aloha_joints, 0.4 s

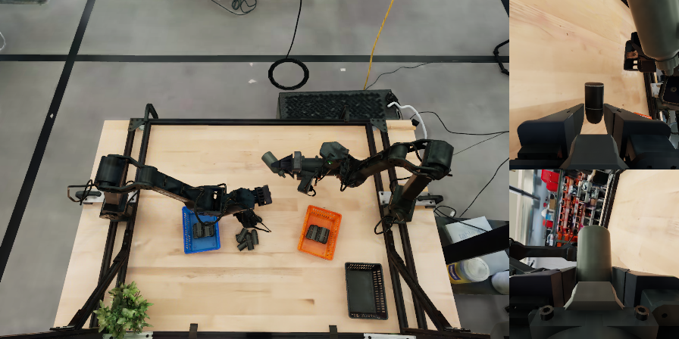R joints -23 98 26 63 -19 -105, 118 -54 146, 7 98 -16, 20 -18 -96, 38. L joints -1 112 57 17 -27 96, 49 -24 78, 41 -72 -56, -11 -65 75, 20. Camera -292 8 1031, 41 0 -91, 0 -100 0
[-0.022, 1.952, 0.987, 0.296, -0.471, 1.670, 0.25, -0.410, 1.708, 0.455, 1.096, -0.338, -1.831, 0.48]

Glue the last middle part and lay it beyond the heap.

[-0.021, 1.919, 1.069, 0.011, -0.408, 1.444, 0.00, -0.364, 1.572, 0.429, 0.894, -0.262, -1.540, 0.00]
